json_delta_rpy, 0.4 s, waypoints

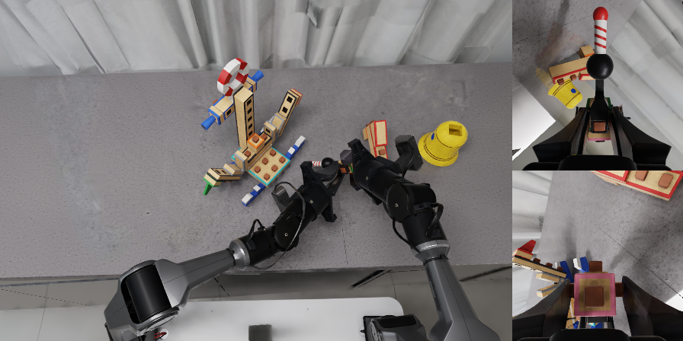R 355 -217 139, 65 22 -73, -61 -43 -67, 53. L 337 -188 137, 74 -63 -25, 59 41 70, 20. Camera -6 -8 888, 42 1 -91, -2 -100 -2

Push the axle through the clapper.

{"right": {"position": {"x": -15.1, "y": 18.3, "z": -2.3}, "rotation": {"roll": 2.4, "pitch": 2.5, "yaw": 2.5}, "grip": 0.13}, "left": {"position": {"x": 11.7, "y": 2.4, "z": -13.5}, "rotation": {"roll": 1.3, "pitch": 0.4, "yaw": 1.4}, "grip": 0.00}}
